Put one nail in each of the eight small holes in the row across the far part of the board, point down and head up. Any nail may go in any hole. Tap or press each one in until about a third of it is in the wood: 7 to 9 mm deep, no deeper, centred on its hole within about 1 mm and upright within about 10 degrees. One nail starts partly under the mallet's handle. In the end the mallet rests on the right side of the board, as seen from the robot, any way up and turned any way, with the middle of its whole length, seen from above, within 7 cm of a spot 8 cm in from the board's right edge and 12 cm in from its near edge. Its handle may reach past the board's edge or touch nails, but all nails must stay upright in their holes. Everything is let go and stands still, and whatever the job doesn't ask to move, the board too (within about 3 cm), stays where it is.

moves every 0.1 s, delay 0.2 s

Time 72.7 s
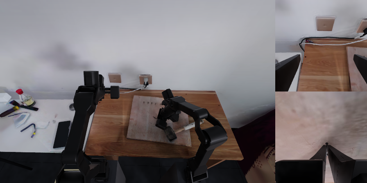C551 R535704360466593510469499405001 L455642370501564577600500498086

R507477516526473493500
R509478519531467489500
R510480520532467486500
R510483520532467483500
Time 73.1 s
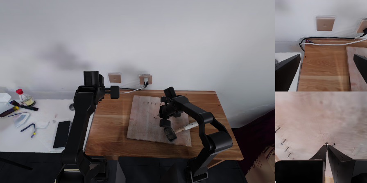C551 R537697363468592522497523403001 L455642370501564577600500498086

R510486520532468481500
R511490520532470478500
R511492519532472476500
R510496519531474474500
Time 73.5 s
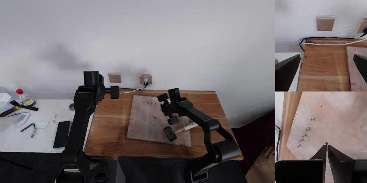C551 R540691371471584546547554430001 L455642370501564577600500498086

R510499520531476472500
R511503519530478470500
R511506519529480468500
R510509518527484468500
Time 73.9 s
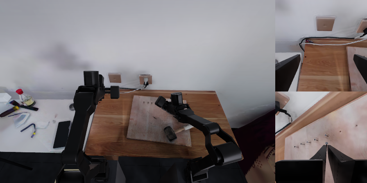C551 R544691377477569569585549479001 L455642370501564577600500498086

R509512517525486469500
R507512513519491477500
R506512509513495484500
R502509505506498493500
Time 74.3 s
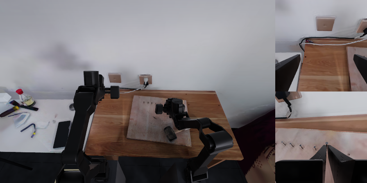C551 R547696383484550585599510513001 L455642370501564577600500498086

R501506502
R501502501
hold
R501498501
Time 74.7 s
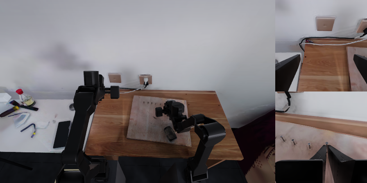C551 R547700384485545588599499517001 L455642370501564577600500498086

hold
R500499501
R500499501
hold
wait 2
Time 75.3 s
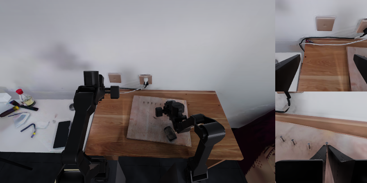C551 R547700384485545588599499517001 L455642370501564577600500498086

R500502500
R501503501
R501504500
R501503500
R499503500
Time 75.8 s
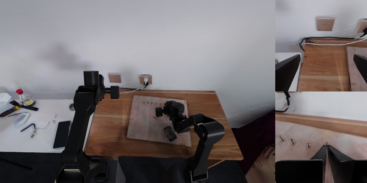C551 R548700384486545588599499516001 L455642370501564577600500498086

R499505500
R499505500
R501503500
hold
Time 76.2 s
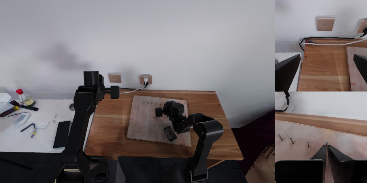C551 R548701385486545588599499517001 L455642370501564577600500498086

hold
hold
hold
R500502500499500500509
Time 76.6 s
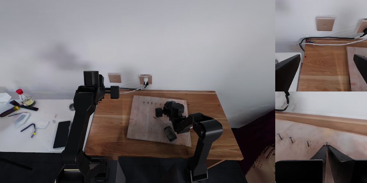C551 R548702385485545588599499517001 L455642370501564577600500498086

R500501500499500500509
R499490502500500500506
R499479505
R499480507
R499488506
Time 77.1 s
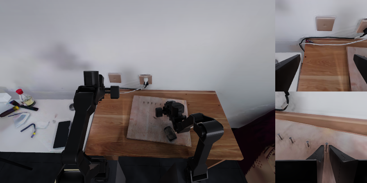C551 R548700385485546588599499517008 L455642370501564577600500498086

R500496504500500500492
R499500502500500500492
R500502500
R500503500
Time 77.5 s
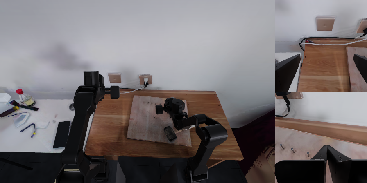C551 R548696387486545588599499516000 L455642370501564577600500498086

R500505499
R500507498
R501512496
R501517494
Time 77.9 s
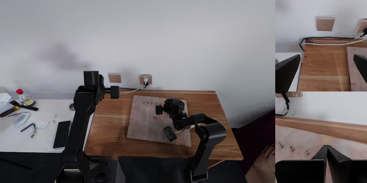C551 R548698387486545588599499516000 L455642370501564577600500498086

R501520493
R501523493
R501517494
R501513495497500499500
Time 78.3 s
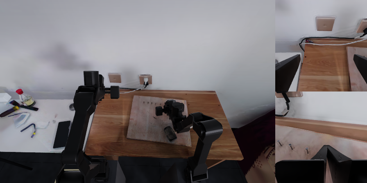C551 R548700386485540590599499516000 L455642370501564577600500498086

R500511495496500499500
R500510495497500500500
R500500500497500500500
R499489504496500499500
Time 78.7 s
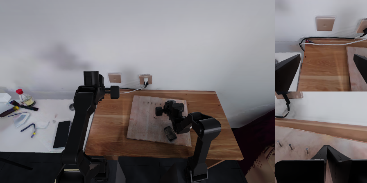C551 R548700386485538591599499516000 L455642370501564577600500498086

R499485504496500499500
R499480504
R502483487500499500514
R506487471500500500509
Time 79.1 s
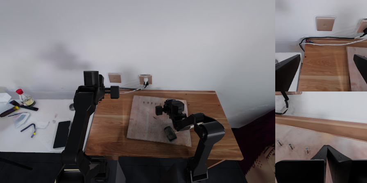C551 R548698387486545588599499516000 L455642370501564577600500498086

R506496470499500500508
R504498478500500500495
R502500488500500500508
R500500496
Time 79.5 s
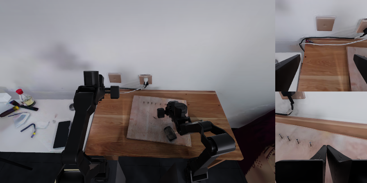C551 R549694378486545588599499517006 L455642370501564577600500498086

hold
hold
hold
hold
